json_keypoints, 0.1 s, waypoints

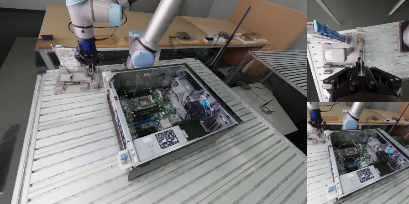R 81 -286 86, 0 -2 -100, 11 99 -2, 16. Camera 710 -269 518, -55 38 -74, 39 90 17
{"arm": {"points": [80.7, -283.1, 206.3, 79.0, -303.6, 86.7, 83.1, -268.3, 85.9]}}

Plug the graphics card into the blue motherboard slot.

{"arm": {"points": [79.7, -284.4, 244.0, 78.9, -297.7, 124.3, 81.2, -277.8, 123.8]}}
